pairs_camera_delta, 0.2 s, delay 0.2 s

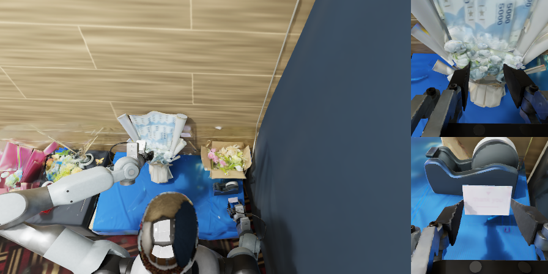R 167 384 1258, -14 -42 90, 99 -13 9, 56. L -300 77 1104, 0 -15 99, 100 5 0, 40. Camera 1286, 3 -62 -79

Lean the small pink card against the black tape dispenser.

R: position x=+1 y=+8 z=+7 rotation rx=+2.6 ry=-0.3 rz=+4.2 grip=-4 | L: rotation rx=+0.0 ry=-0.1 rz=+0.0 grip=+1
